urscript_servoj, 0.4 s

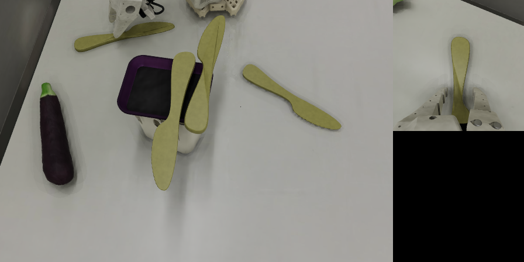R joints 70 -26 60 32 -91, 58 -174 32, 14 -38 -91, -96 -29 -3, 29. Camera 479 -40 495, -43 0 -90, 2 100 -1
servoj([1.2141, -0.4542, 1.0449, 0.5635, -1.5910])
rq_move(191)

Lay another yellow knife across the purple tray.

servoj([1.2242, -0.2861, 1.0652, 0.3981, -1.5884])
rq_move(227)
